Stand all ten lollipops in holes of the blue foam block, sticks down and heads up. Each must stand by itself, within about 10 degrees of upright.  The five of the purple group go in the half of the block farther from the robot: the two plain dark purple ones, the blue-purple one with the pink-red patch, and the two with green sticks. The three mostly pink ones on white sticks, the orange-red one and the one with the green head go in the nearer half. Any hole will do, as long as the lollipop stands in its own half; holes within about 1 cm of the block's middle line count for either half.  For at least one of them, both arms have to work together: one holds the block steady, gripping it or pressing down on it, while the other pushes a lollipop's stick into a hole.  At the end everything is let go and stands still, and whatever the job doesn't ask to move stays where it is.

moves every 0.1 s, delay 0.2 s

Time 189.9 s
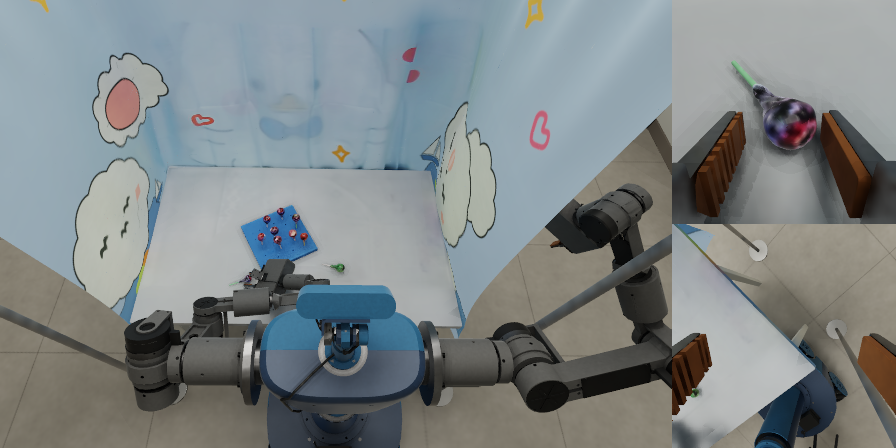C560 R627716366499595530571522433069 L431806373423559524528498596035

L499500500497493494500
hold
hold
hold
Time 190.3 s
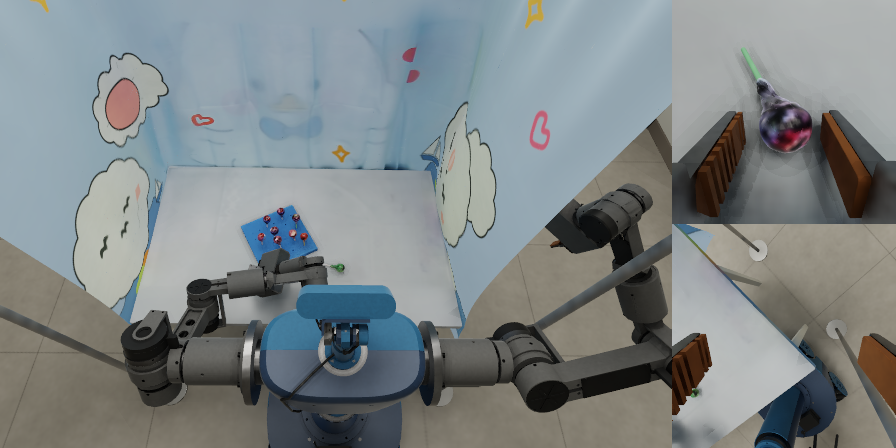C560 R627716366499595530571522433069 L431805373428568511515500599035

hold
L500499501500496501500
L500499501500492502500
L499499501500491503500
L498499501500491503500
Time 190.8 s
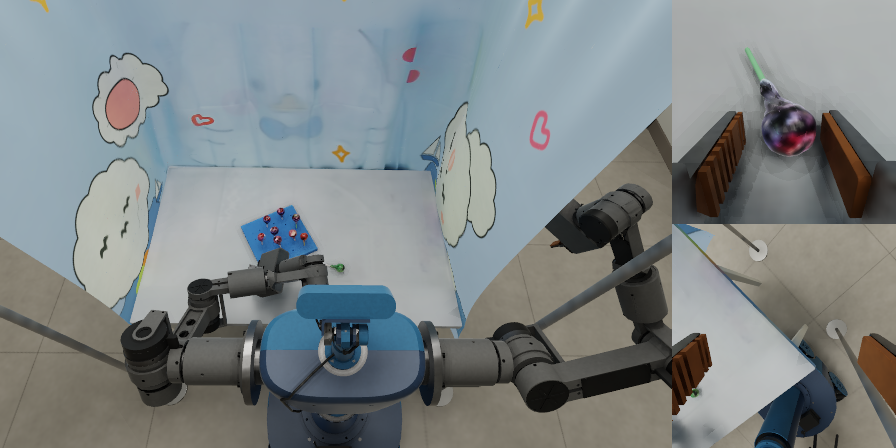C560 R627716366499595530571522433069 L431806373427567507511501599035

L499499501501495501500
L500500501
L499502500
L499502499
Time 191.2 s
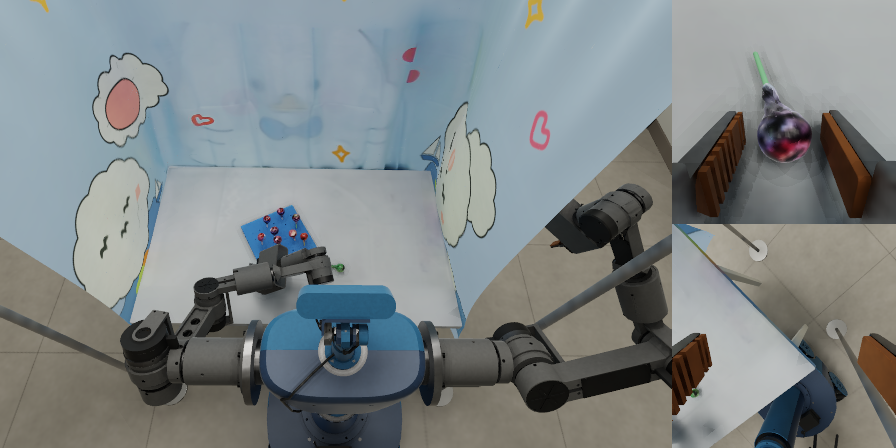C560 R627716366499595530571522433069 L430805374424565500501501600035

L499501499500500500475
L500500499500500500475
L500500500500500500488
L500500500500500500488
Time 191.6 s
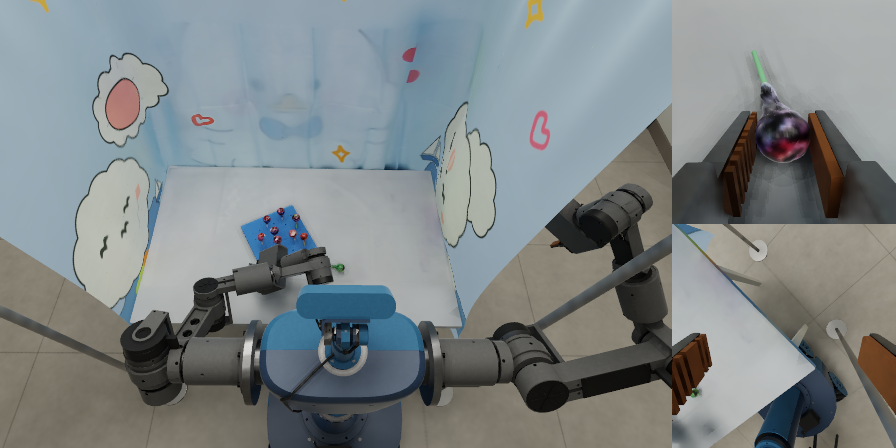C560 R627716366499595530571522433069 L430806374424566501501500600023

L500500500500500500488
L500496501
L500491501
L499481501
L499472500
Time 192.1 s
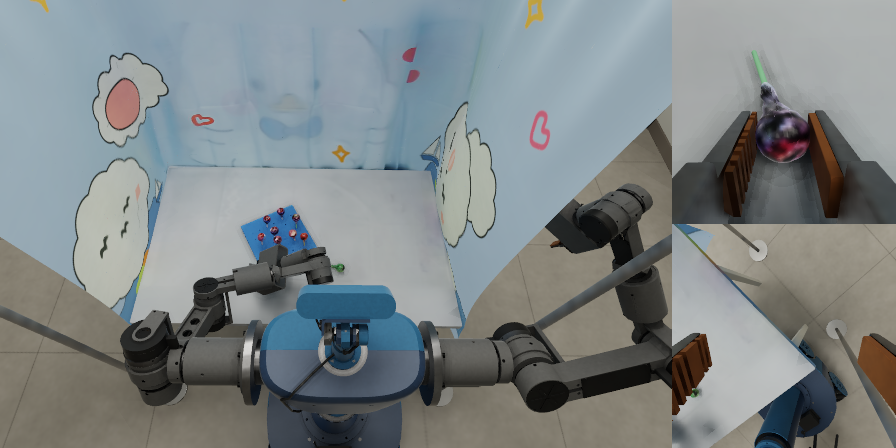C560 R627716366499595530571522433069 L430805373425566501501501600023

L500469500
L500470501
L500483501
L500496500
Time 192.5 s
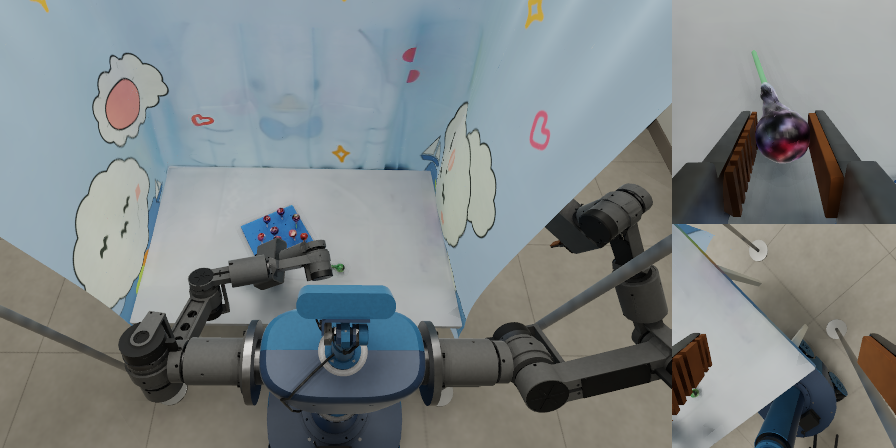C560 R627716366499595530571522433069 L430794373425566501501501600023

hold
hold
L499500501499500500490
L496501502495500499490
L493503502491499497490
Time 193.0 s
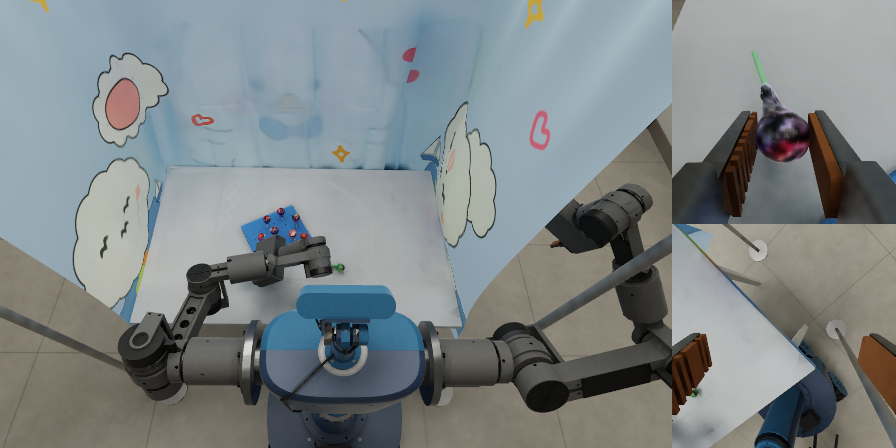C560 R627716366499595530571522433069 L430790374424566501501500600023

L490504504488499495490
L489505505486499492490
L488505507484499489490
L488503508483499486490
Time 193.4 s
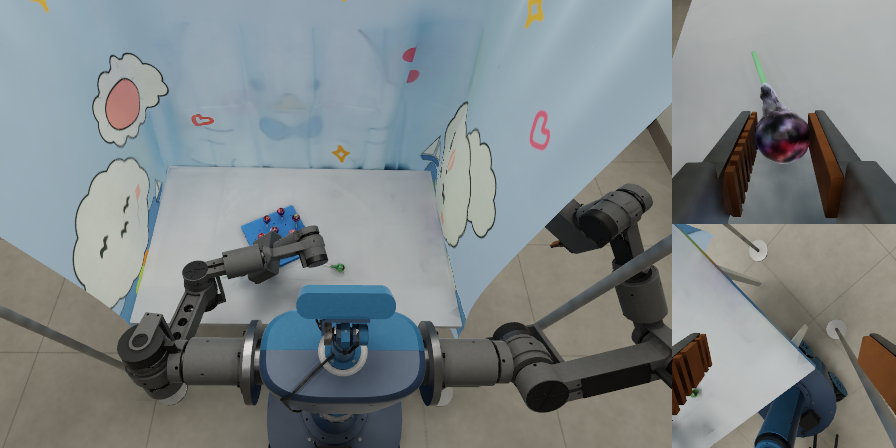C560 R627716366499595530571522433069 L427792375428569490501515599023

L491501509484499483490
L494499511485499479490
L498496513488500475490
L502493517491501473490
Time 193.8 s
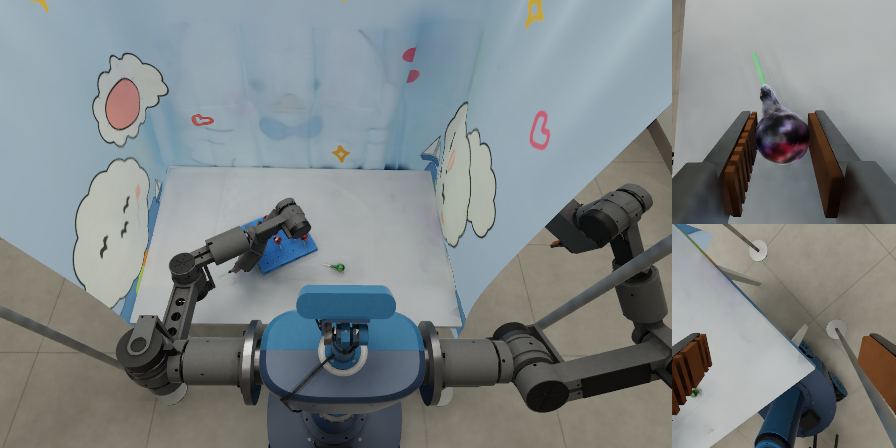C560 R627716366499595530571522433069 L423794378446579471508539592023

L505488521494501471490
L508483525498501470490
L508479527502502471490
L509475530506502471490
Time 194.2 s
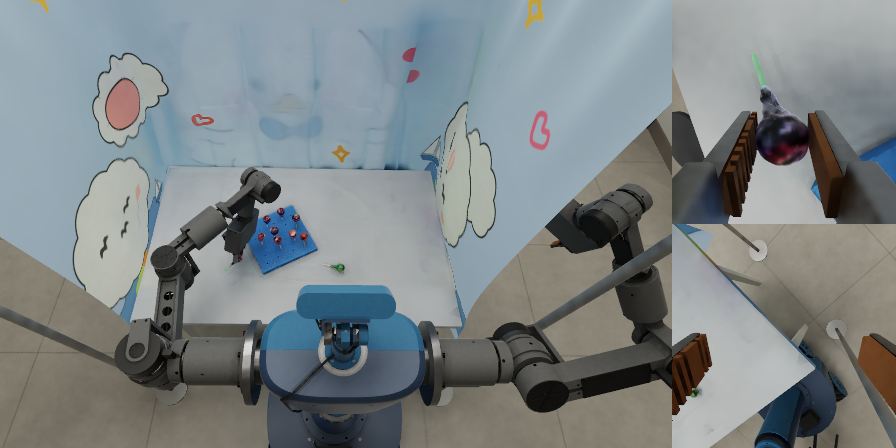C560 R627716366499595530571522433069 L425790386481590461528543586023

L509472531508502473490
L507470530509502476490
L505471528510501480490
L503474524509501484490
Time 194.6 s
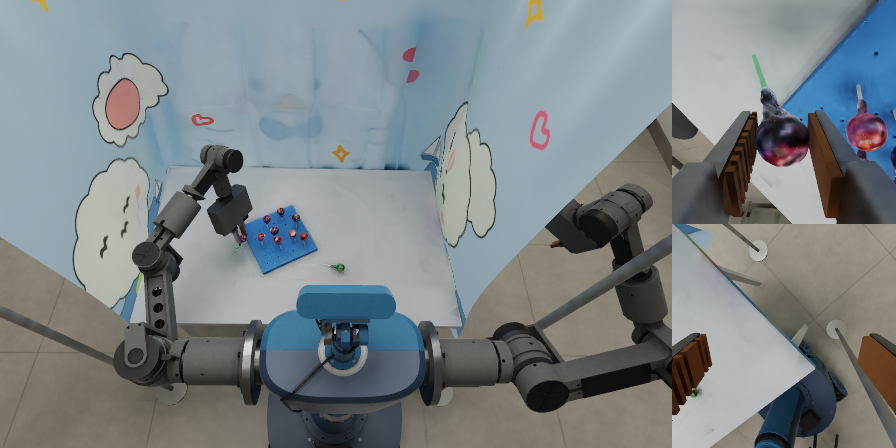C560 R627716366499595530571522433069 L429779398518593469546520587023

L502480517507501489490
L501488510505500494490
L500495504502500497490
hold
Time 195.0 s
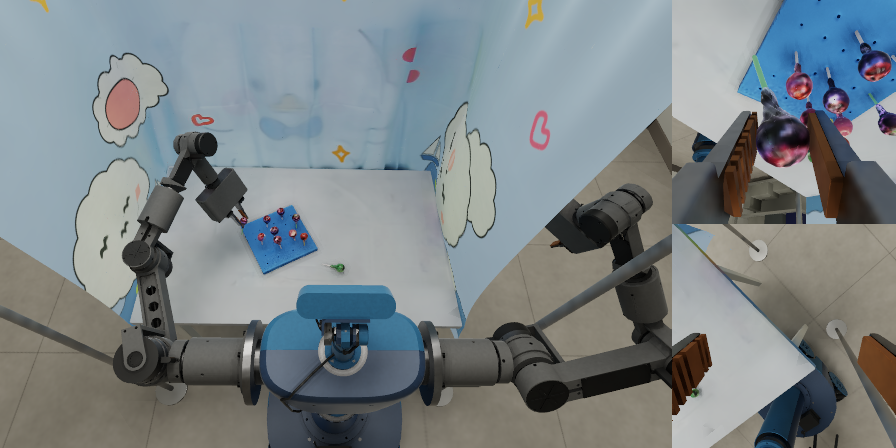C560 R627716366499595530571522433069 L430770407537590479549500587022

hold
hold
hold
L500506504502500498490
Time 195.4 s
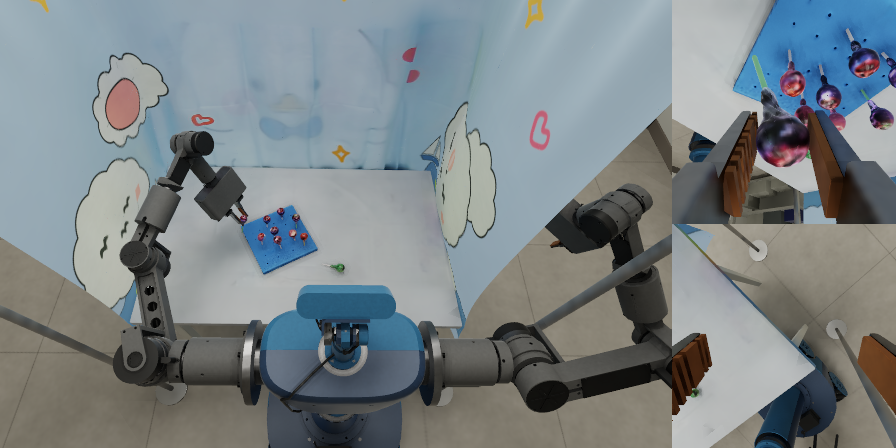C560 R627716366499595530571522433069 L430769408539590480549498587022

L501521511506500493490
L500535518511500488490
L497539520513498486490
L495534516512497488490
L495522509508497493490
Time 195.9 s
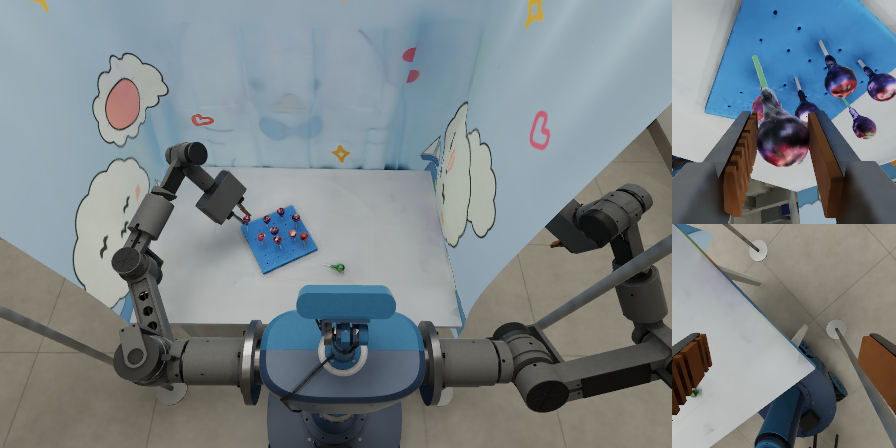C560 R627716366499595530571522433069 L431779413550586491548481586022

L497509504503498497490
L499501501
hold
hold
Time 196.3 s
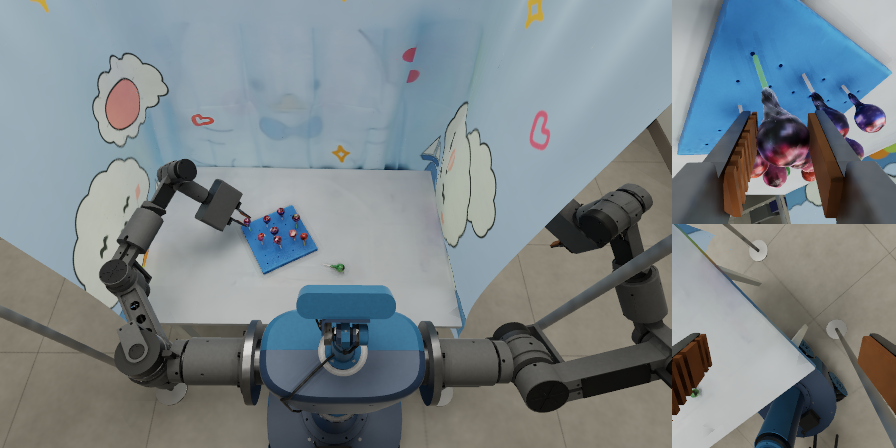C560 R627716366499595530571522433069 L429787417558582500543469585022

hold
L499501500
L499502499
L499502499
L499502500
L500502500
L500502499
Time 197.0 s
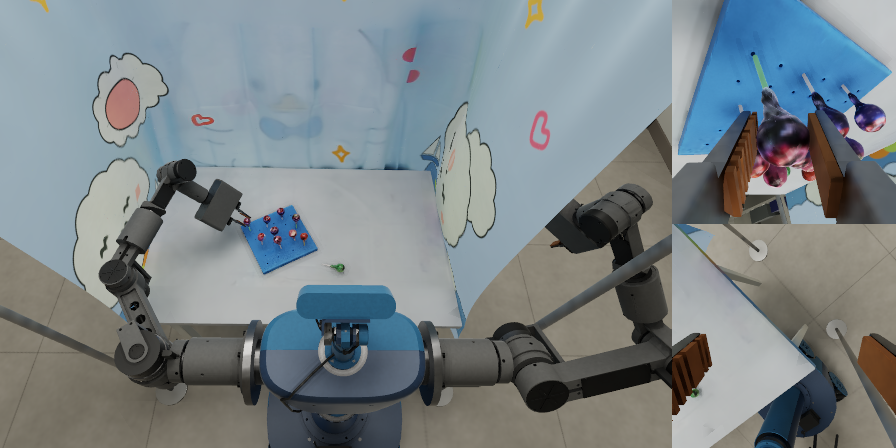C560 R627716366499595530571522433069 L429787417558581500543469585022

L501502499
L501502500
L501502500
L501502500
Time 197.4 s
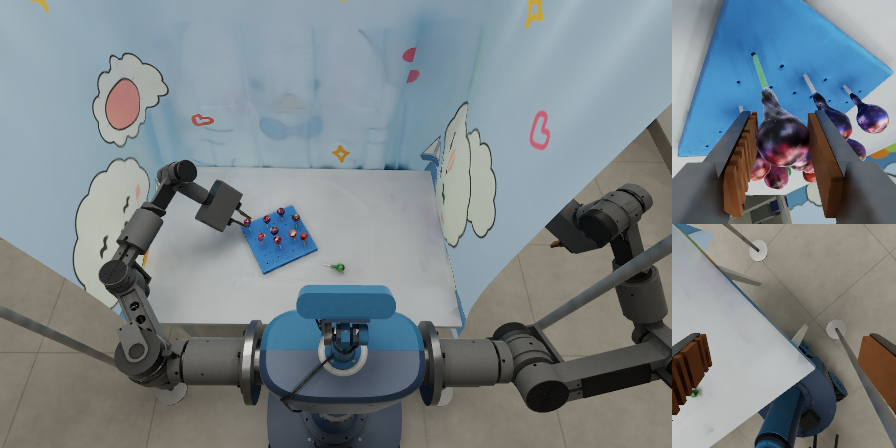C560 R627716366499595530571522433069 L429788416558581500544469584022

L501503499
L501503499
hold
hold
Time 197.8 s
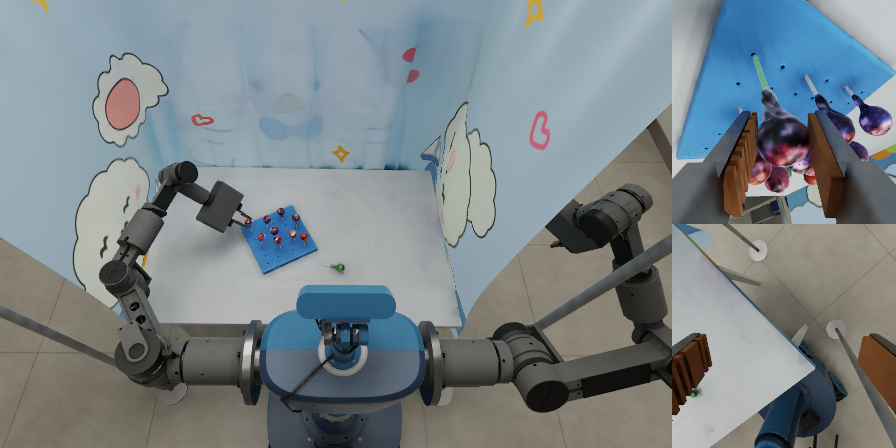C560 R627716366499595530571522433069 L430789416558581500544469584022

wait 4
L499501500
L499502500
L501502500
L501502499
L501502499
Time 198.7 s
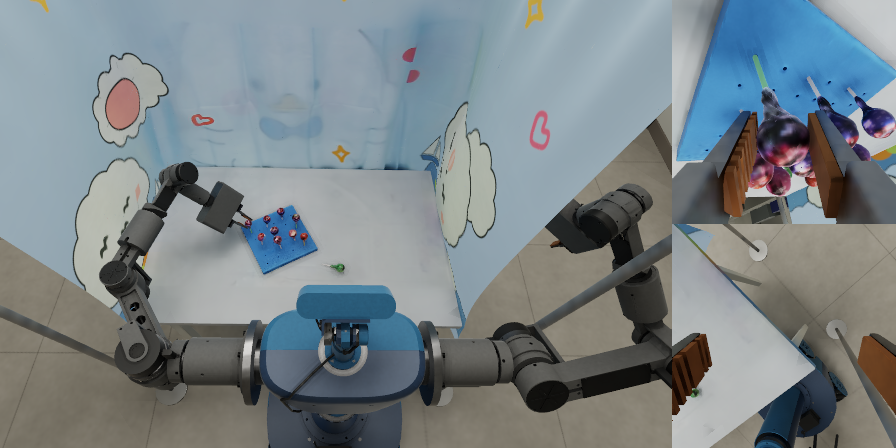C560 R627716366499595530571522433069 L430790416558581500543469585022

L501502499
L501502500
L501502500
L502502499
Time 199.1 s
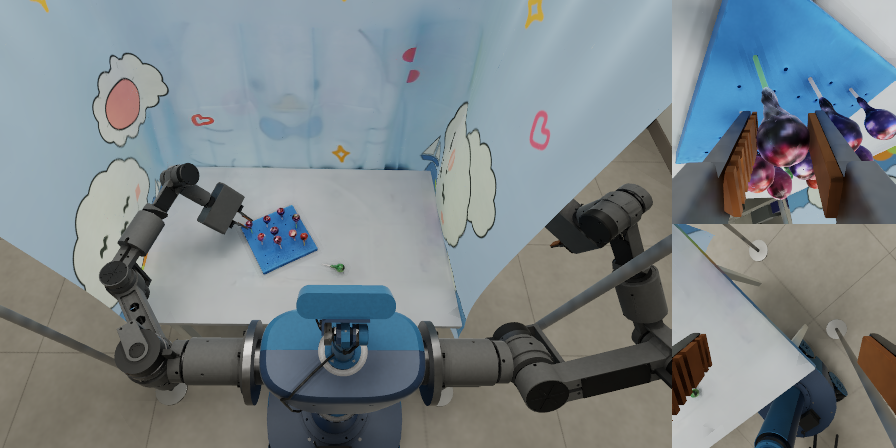C560 R627716366499595530571522433069 L430790416558581500544469584022

L502502499
hold
L500502500
L500503500
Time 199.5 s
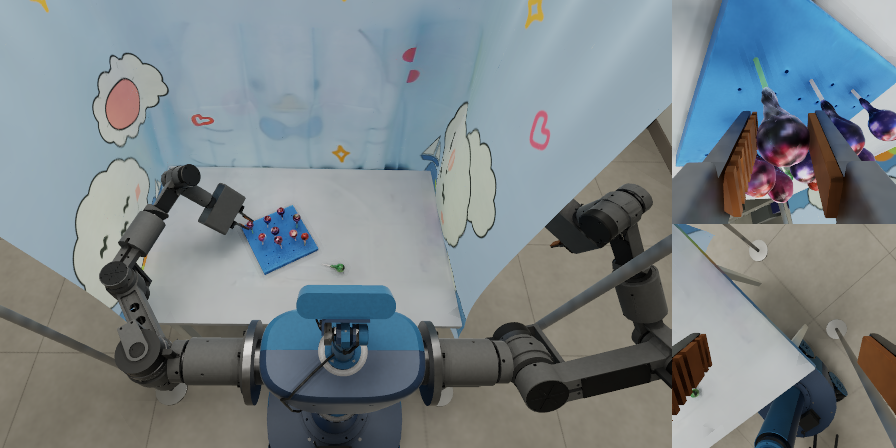C560 R627716366499595530571522433069 L431791416558581500544469584022

L500503500
L500502501
L500502501
hold
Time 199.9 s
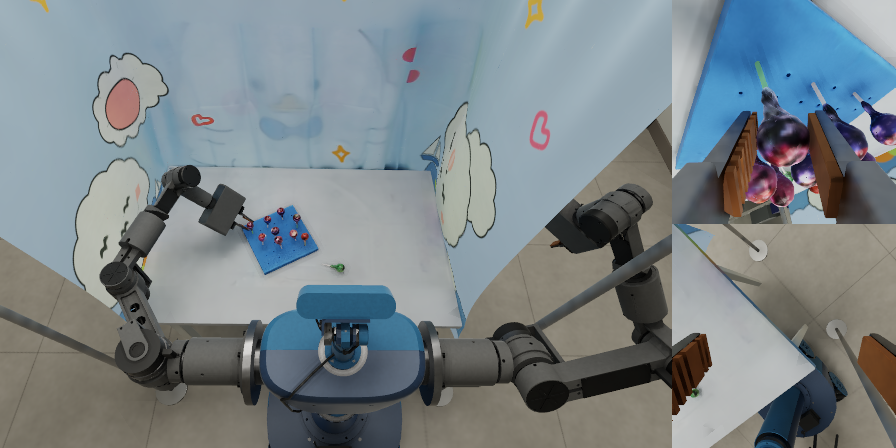C560 R627716366499595530571522433069 L431792416558581500543469585022

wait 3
L499501500
L499502499
L499502499
L498502499
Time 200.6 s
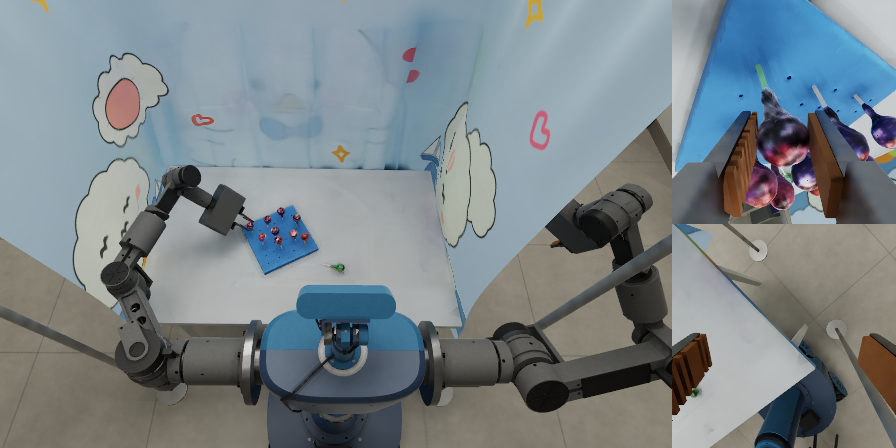C560 R627716366499595530571522433069 L431793416558581500543469585022

L499501499500500500514
L500500500500500500509
hold
hold
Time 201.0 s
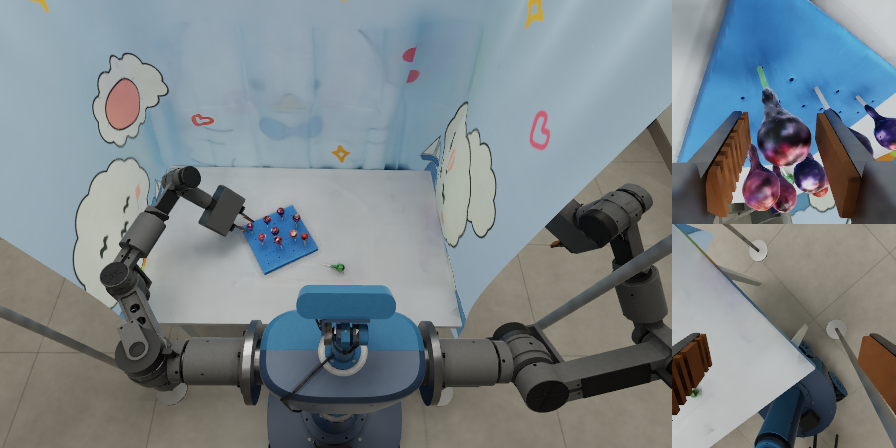C560 R627716366499595530571522433069 L430793415558581500543469585031

hold
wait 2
L500490500
L501479500
L501465501
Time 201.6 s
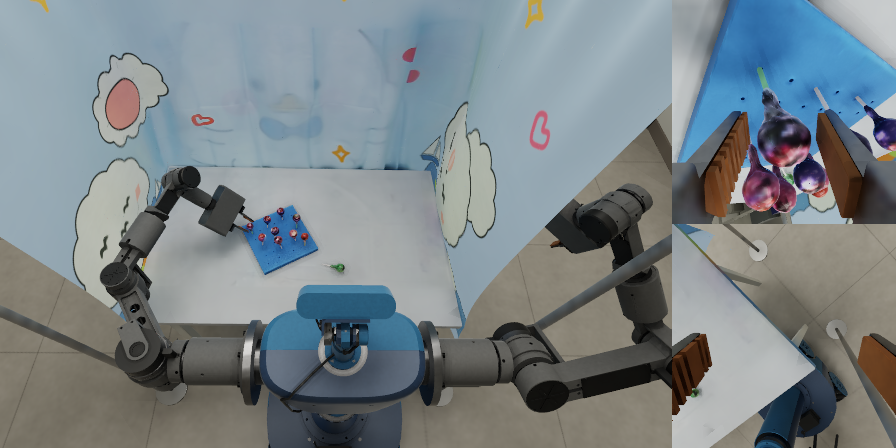C560 R627716366499595530571522433069 L430793415558581500544469584031

L500454500
L500460500500500500510
L501467501500500500510
L501483501
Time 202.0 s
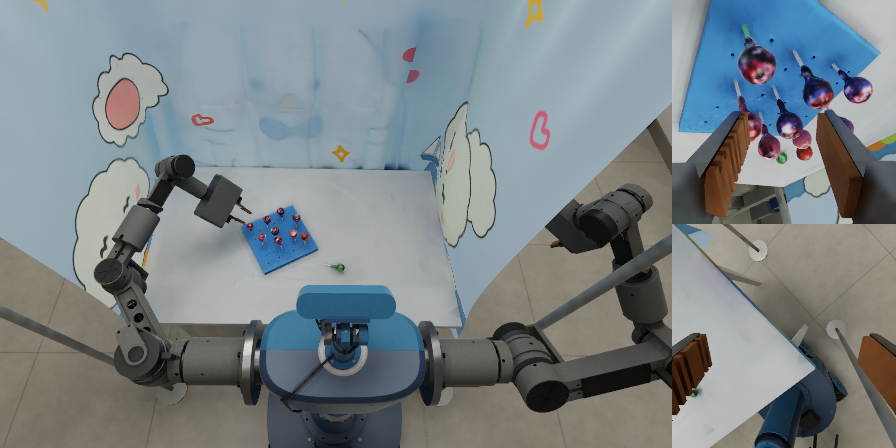C560 R627716366499595530571522433069 L431778415558581500544469585035

L500496500
hold
hold
L504501500499500501500
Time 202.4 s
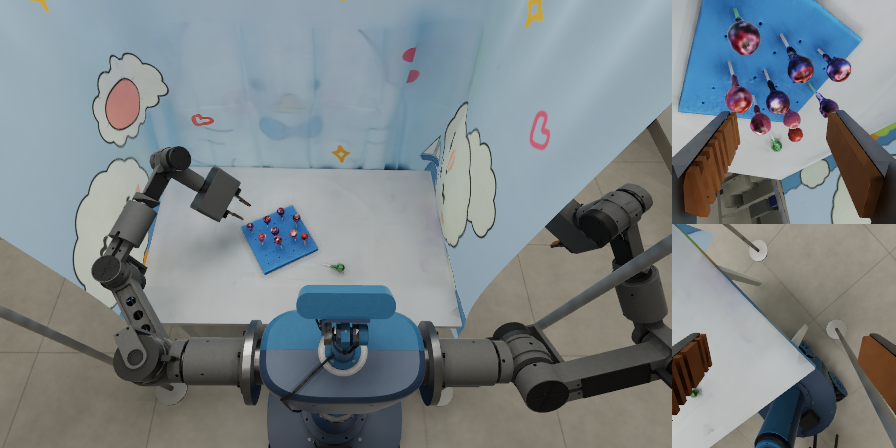C560 R627716366499595530571522433069 L431771416558581500544469584041

L514505498498500503500
L528510496496500505500
L540514494494500506500
L551517490493500508500
L560519485494499510500
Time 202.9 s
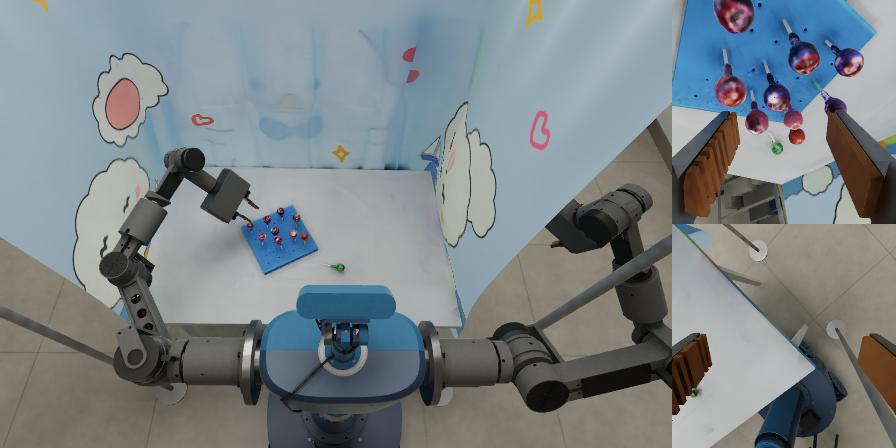C560 R627716366499595530571522433069 L439774414554584496544476586041

L566520479495499511500
L568520474496499510500
L569520469497499510500
L565518467498499509500
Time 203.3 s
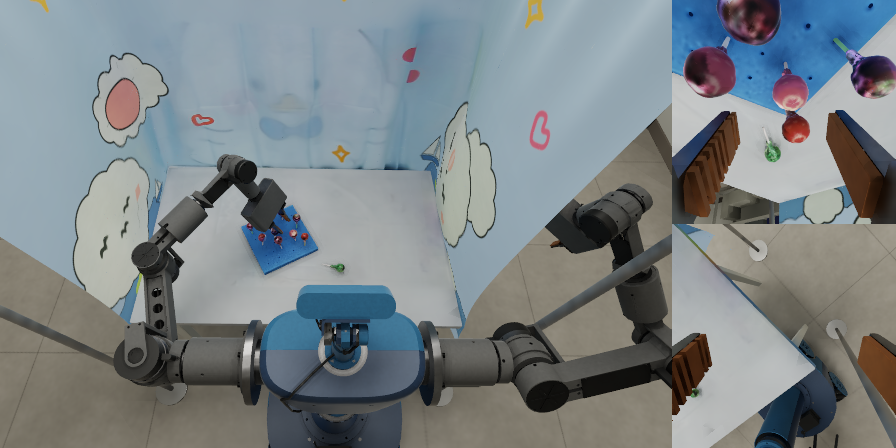C560 R627716366499595530571522433069 L465782407541591490544490589041

L561515464499500508500
L554512465500500506500
L543510470500499504500
L533507475500500503500
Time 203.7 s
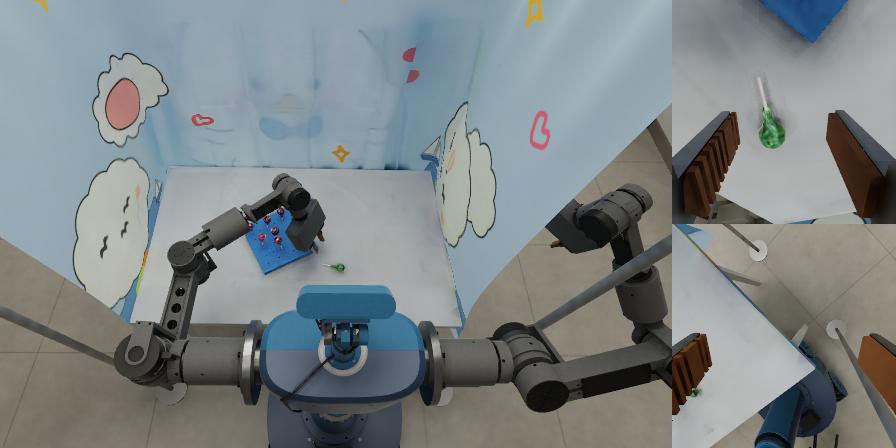C560 R627716366499595530571522433069 L491789393529595488542499591041

L519504485
L507501494
hold
hold
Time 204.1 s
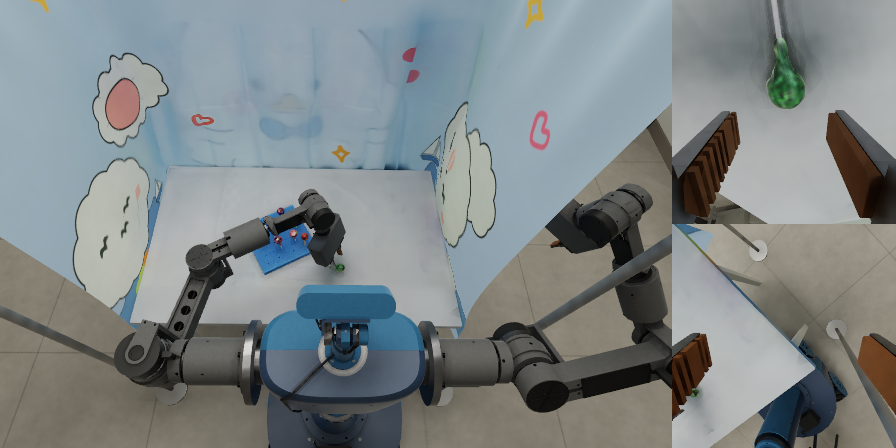C560 R627716366499595530571522433069 L503792384526596488542500591041

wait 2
L501506500
L503512500
L502508500
L502508500
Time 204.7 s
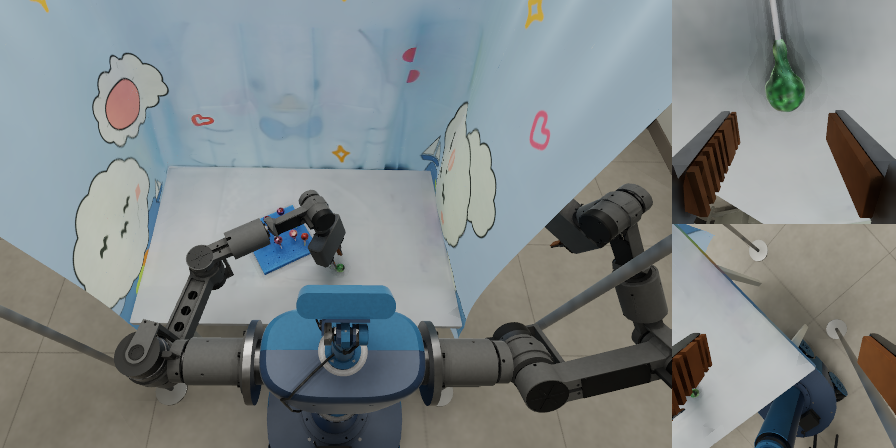C560 R627716366499595530571522433069 L503794384526596488542500591041

L503512500
L502508499
L502508499
L502511500
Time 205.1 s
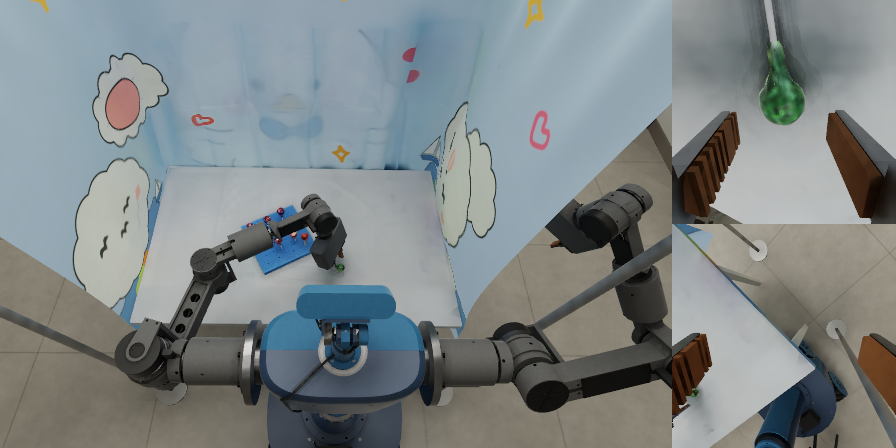C560 R627716366499595530571522433069 L504798384526596488541500591041

L503513499
L502511498
L502509498
L502509499
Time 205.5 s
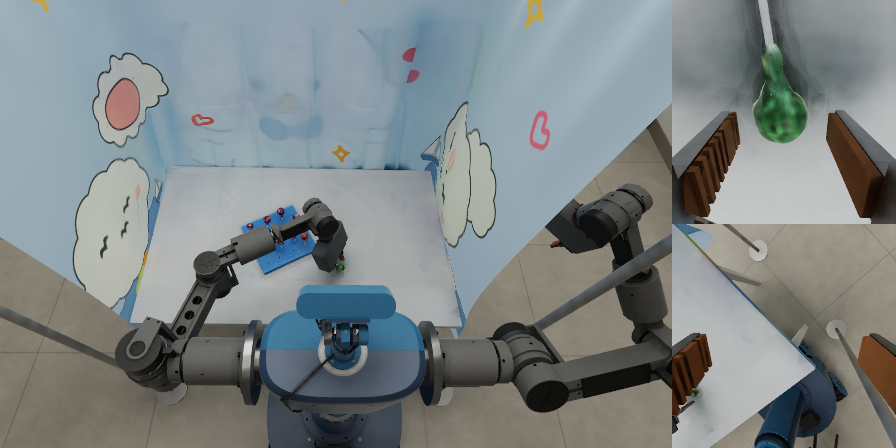C560 R627716366499595530571522433069 L505802384526596488541500591041

L502507499
L501505500
L501504500
L501503499
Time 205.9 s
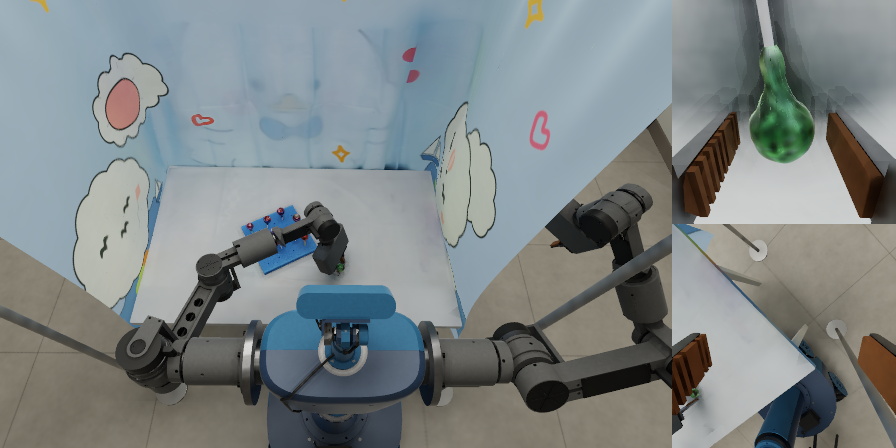C560 R627716366499595530571522433069 L506805383526596488541500591041

L500501500500500501469
L500500500500499501469
L500500500501500500484
L500500500501500500484
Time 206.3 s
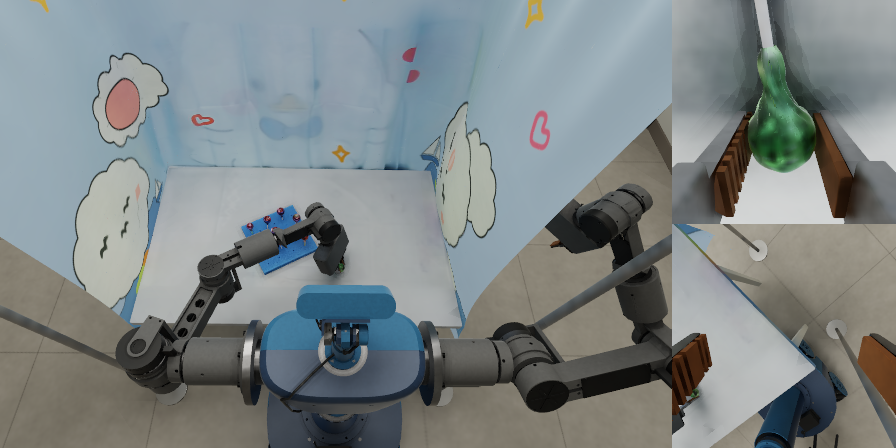C560 R627716366499595530571522433069 L506806383525596488541500591027

L499500501500500500484
L500495500
L500490501
L499481501
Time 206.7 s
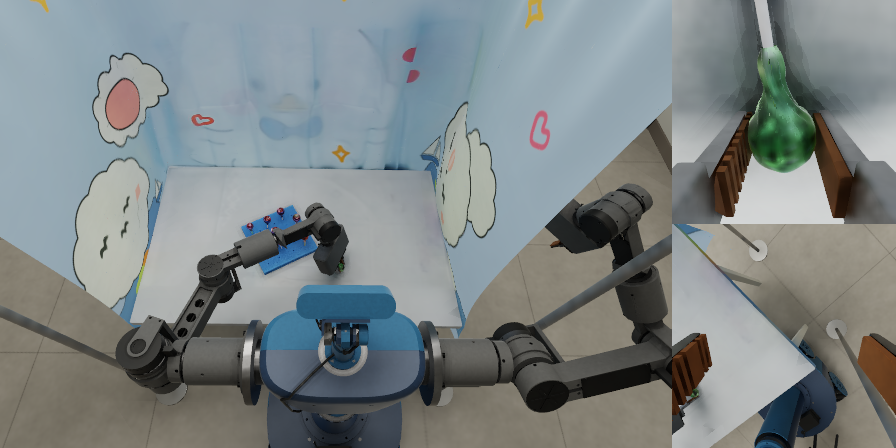C560 R627716366499595530571522433069 L506806383525596489541500591027

L499472500
L500469501
L500470501
L500483500
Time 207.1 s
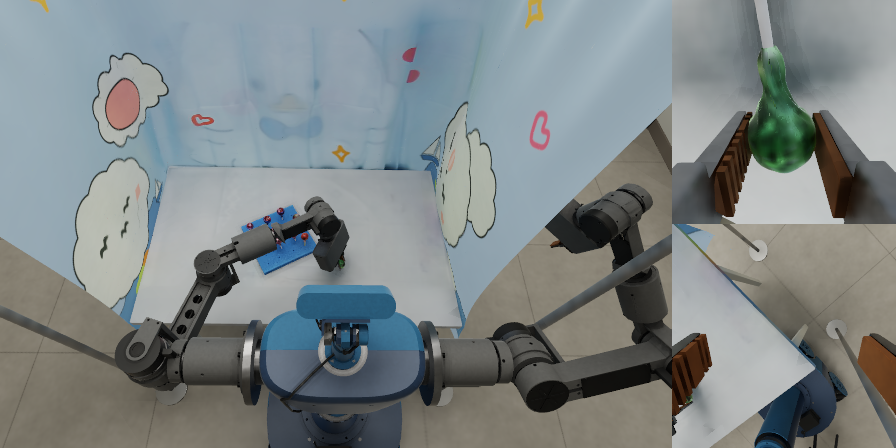C560 R627716366499595530571522433069 L506797383525596488542500591027

L500495500
hold
hold
hold
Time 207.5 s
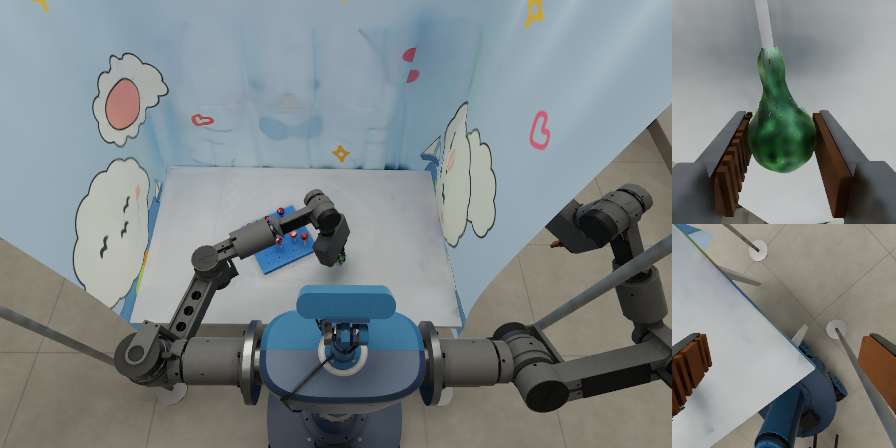C560 R627716366499595530571522433069 L506791383525596489542500591027

L495501501
L482502503500503500490
L465502506501506500490
L452502506501507501490
L444503504500509501490
L443504500500509500490
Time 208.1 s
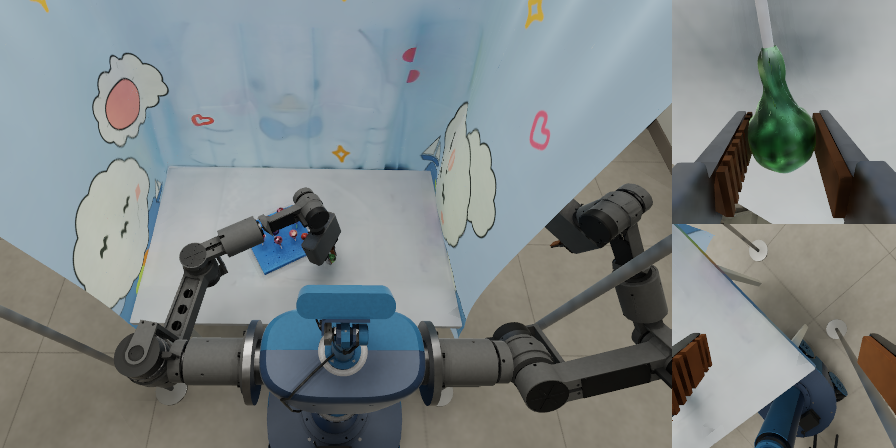C560 R627716366499595530571522433069 L496791385524596488547499588027

L448503496500508500490
L458502494501506501490
L474502495501503501490
L490501498
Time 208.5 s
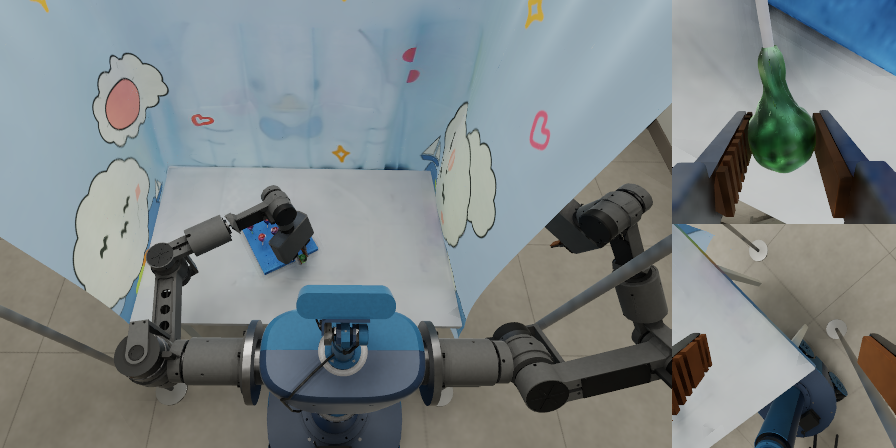C560 R627716366499595530571522433069 L474793384522596485558499581027

L498500500
hold
hold
hold
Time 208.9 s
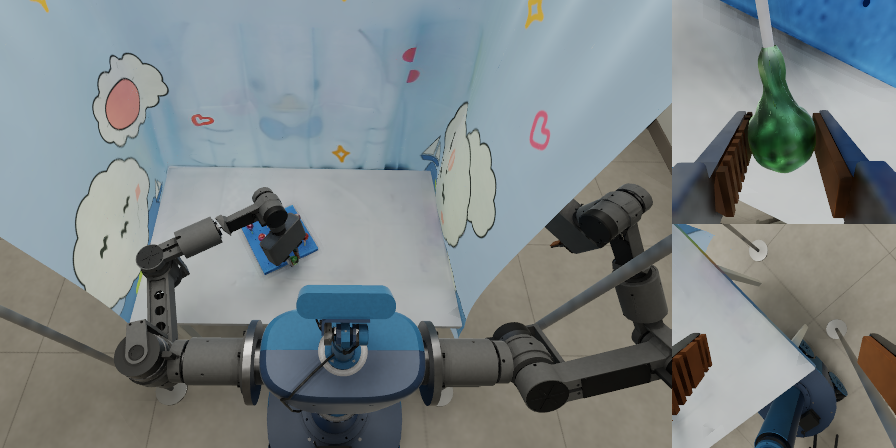C560 R627716366499595530571522433069 L469793384521597485560499580027

L492502500500502500490
L470506500500505500490
L447510497500508500490
L433512493500510500490
L430513488499511500490
L442510486499509500490
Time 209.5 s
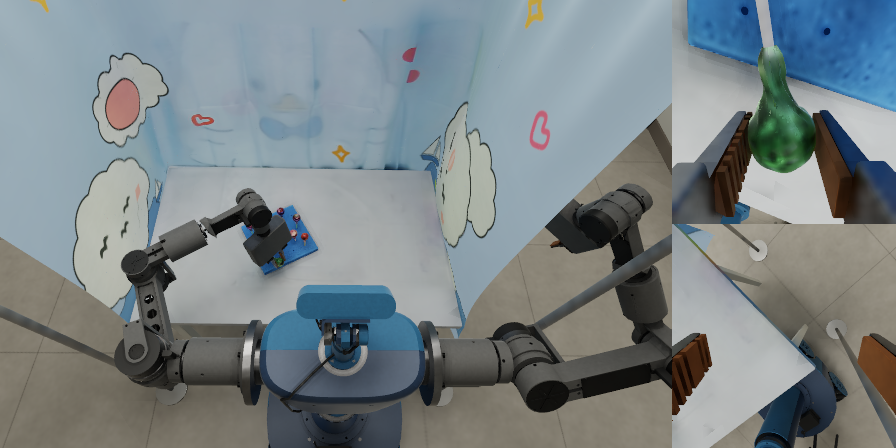C560 R627716366499595530571522433069 L454796382519597483568499573027

L463506488499505500490
L485503495
L497501499
hold
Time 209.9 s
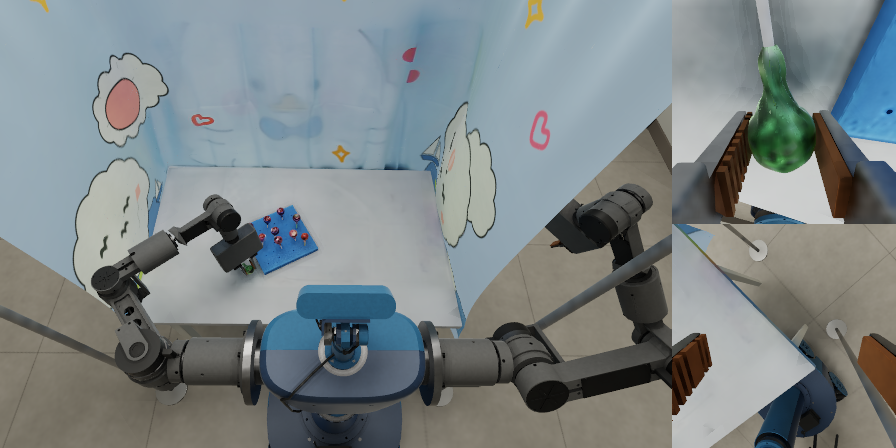C560 R627716366499595530571522433069 L433800378517596480576500565027

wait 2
L500503500
L500506500
L501506500
L501505500
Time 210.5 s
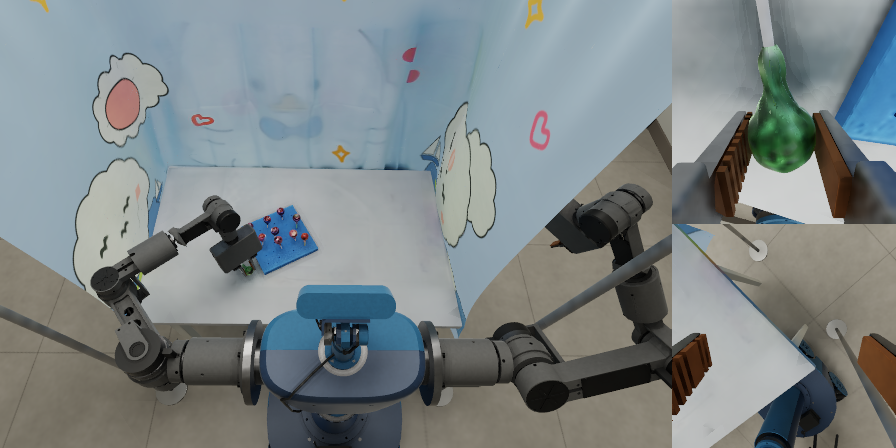C560 R627716366499595530571522433069 L433801377517596480576500565027

L500505500
L500504500
L500503500
L500503500
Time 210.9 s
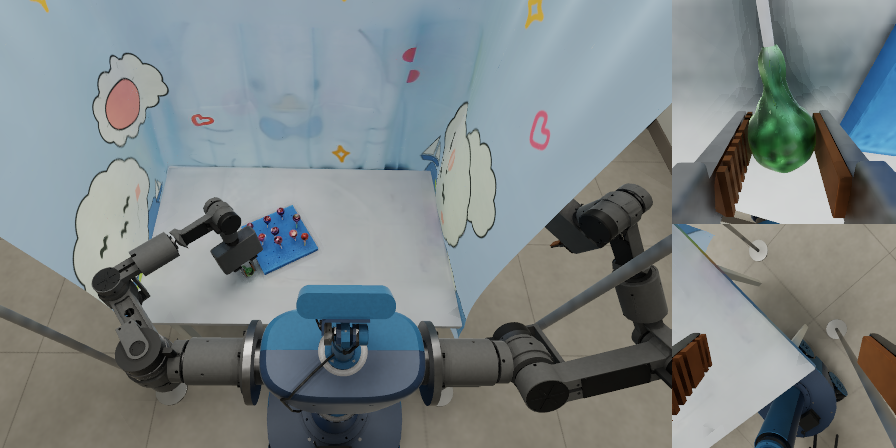C560 R627716366499595530571522433069 L433803378517596480576500565027

L500504500
L500503500
L500503500
L500502500
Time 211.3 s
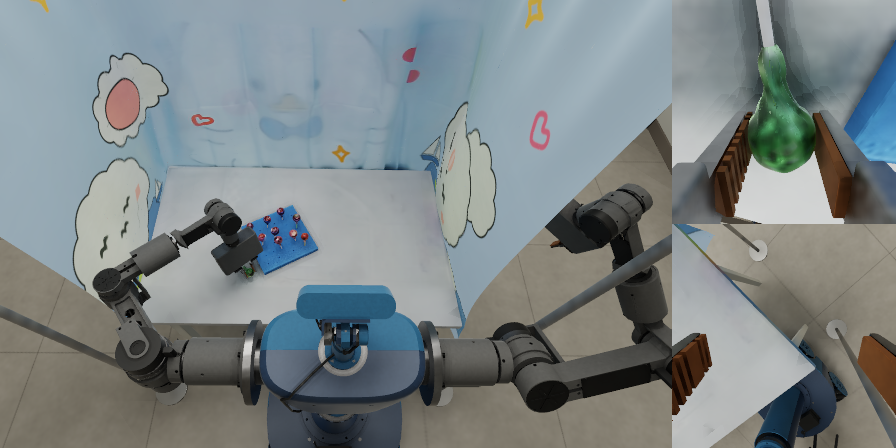C560 R627716366499595530571522433069 L433804378517596480576500565027

L500502500
L500502500
L500502500
L500502500
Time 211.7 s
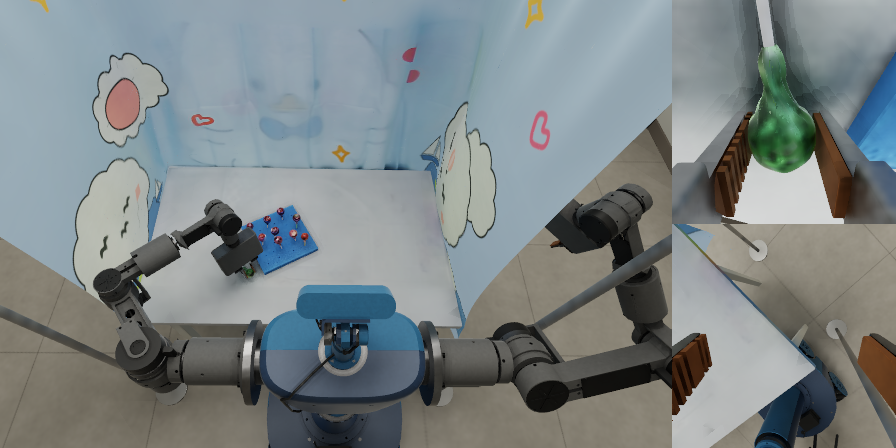C560 R627716366499595530571522433069 L433805378517596480576500565027

L500502500
L500502500
L500501500500500500516
L500501500500500500516
